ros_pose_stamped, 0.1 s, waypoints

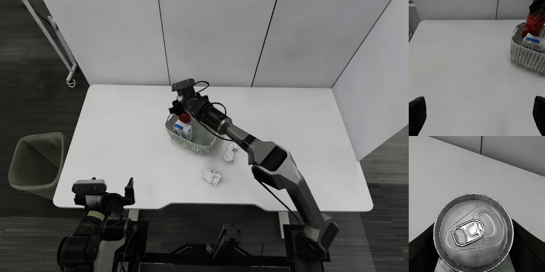R 459 130 181, 65 32 -69, 44 -90 0, 57. L 113 308 248, 85 2 -53, 3 -100 0, 100. Camera -119 46 931, 50 0 -87, 3 -100 1
right_pose: {position: {x: 0.4593, y: 0.1300, z: 0.1812}, orientation: {x: -0.895, y: -0.209, z: -0.383, w: 0.089}}
right_gripper: {position: 0.0567}
left_pose: {position: {x: 0.1127, y: 0.3077, z: 0.2482}, orientation: {x: -0.875, y: -0.011, z: -0.484, w: 0.006}}
left_gripper: {position: 0.0998}

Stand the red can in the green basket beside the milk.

right_pose: {position: {x: 0.4598, y: 0.1294, z: 0.1248}, orientation: {x: -0.899, y: -0.205, z: -0.377, w: 0.088}}
right_gripper: {position: 0.0154}
left_pose: {position: {x: 0.1127, y: 0.3077, z: 0.2483}, orientation: {x: -0.875, y: -0.011, z: -0.484, w: 0.006}}
